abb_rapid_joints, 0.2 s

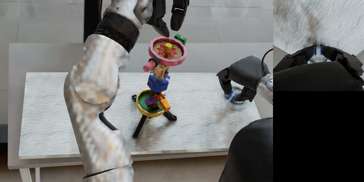R joints -59 -51 71 42 -18 -13 -3, 400 -197 88, -3 -2 -100, 79 61 -3, 15, tips -19 88 122, -17 111 114, -53 60 56. L joints -108 38 -73 46 -23 6 -51, 362 35 335, -25 -16 -95, 73 -68 -8, 22, tips 2 67 127, 1 96 130, 42 40 58. Camera -135 202 780, 61 -16 -78, -8 -99 14
T_ROB_R: MoveAbsJ [-59.3,-50.9,70.7,41.9,-17.8,-12.6,-3.0], vmax, fine, tool0;
T_ROB_R: g_MoveTo 15.0;
T_ROB_R: Set_thumb [-18.6,88.2,121.9];
T_ROB_R: Set_index [-16.9,111.0,114.1];
T_ROB_R: Set_middle [-53.4,59.9,56.5];
T_ROB_L: MoveAbsJ [-107.7,38.4,-73.4,45.7,-22.5,5.6,-51.1], vmax, fine, tool0;
T_ROB_L: g_MoveTo 21.7;
T_ROB_L: Set_thumb [1.8,67.2,126.9];
T_ROB_L: Set_index [1.2,95.9,130.0];
T_ROB_L: Set_middle [42.3,40.4,58.4];

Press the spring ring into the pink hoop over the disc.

T_ROB_R: MoveAbsJ [-60.1,-52.6,69.6,38.6,-16.9,-10.7,-2.1], vmax, fine, tool0;
T_ROB_R: g_MoveTo 0.0;
T_ROB_R: Set_index [-16.9,111.1,114.1];
T_ROB_R: Set_middle [-53.3,59.9,56.4];
T_ROB_L: g_MoveTo 27.3;
T_ROB_L: Set_thumb [1.7,68.0,126.7];
T_ROB_L: Set_index [1.0,95.1,129.7];
